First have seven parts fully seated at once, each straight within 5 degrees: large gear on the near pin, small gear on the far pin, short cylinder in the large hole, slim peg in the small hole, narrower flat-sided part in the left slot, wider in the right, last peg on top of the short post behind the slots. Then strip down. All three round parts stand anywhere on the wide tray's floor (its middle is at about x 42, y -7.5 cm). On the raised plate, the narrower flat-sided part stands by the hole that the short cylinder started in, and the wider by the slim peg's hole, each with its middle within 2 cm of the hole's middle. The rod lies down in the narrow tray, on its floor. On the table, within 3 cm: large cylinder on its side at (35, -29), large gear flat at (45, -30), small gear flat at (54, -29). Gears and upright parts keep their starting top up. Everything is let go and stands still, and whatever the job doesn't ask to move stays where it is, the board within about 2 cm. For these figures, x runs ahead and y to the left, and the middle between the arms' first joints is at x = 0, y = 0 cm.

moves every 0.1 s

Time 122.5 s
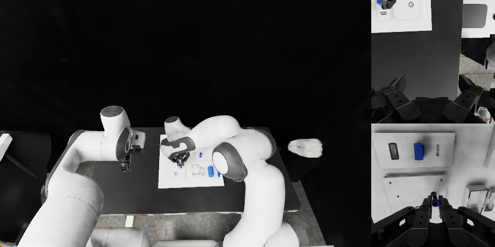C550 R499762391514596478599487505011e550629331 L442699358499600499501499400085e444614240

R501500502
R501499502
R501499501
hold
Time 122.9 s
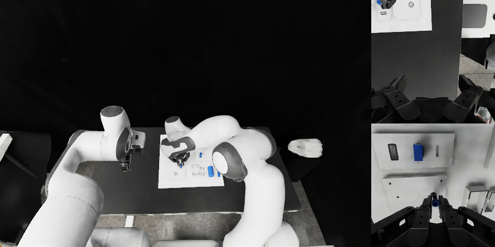C550 R500762391514596477599487505011e550629331 L442699358499600499501499400085e444614240

hold
hold
hold
hold
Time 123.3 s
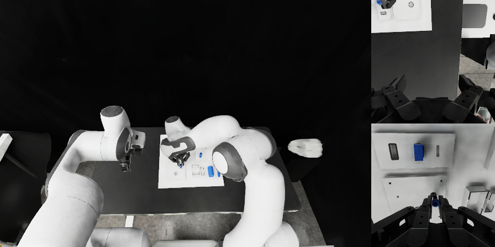C550 R500762391514596477599487506011e550629331 L442699358499600499501499400085e444614240

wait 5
R500501500501500500490
R500503499503500499490
R500505499
R501506498
R502507497
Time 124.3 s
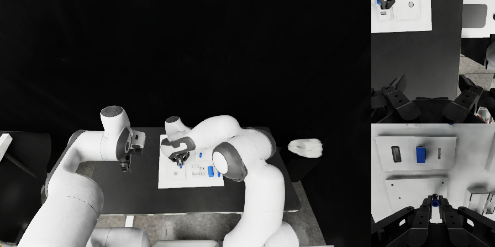C550 R499762392513597479599488506011e550629331 L442699358499600499501499400085e444614240

R503508497
R502507497
R501507498
R501507499
R500508499
R500508500
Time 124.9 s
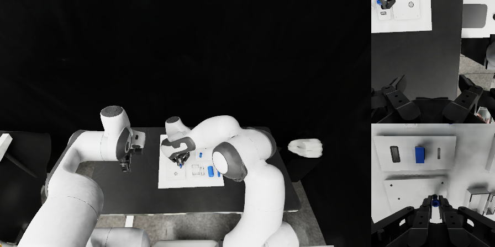C550 R499763392513597479599488506011e550629331 L442699358499600499501499400085e444614240

R500508500
R500508500
R500507501
R500507501
